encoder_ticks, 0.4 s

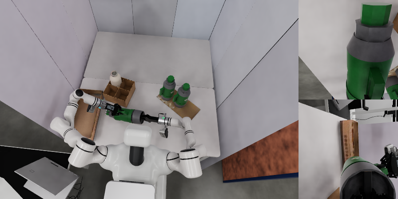R joints 22 114 -98 -54 -74 -69 -16, 329 22 166, 17 95 -28, 7 27 96, 13. L joints -30 -82 99 58 -106 -85 -76, 340 162 203, 0 -76 -65, 98 -12 15, 16. Camera -128 -49 1354, 46 2 -89, 9 -100 2
2295,3346,936,1430,1206,1268,1866,13,1704,1119,3179,2704,838,1075,1184,16

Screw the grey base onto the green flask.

2298,3338,911,1433,1235,1283,2239,0,1702,1117,3179,2700,836,1074,1187,0
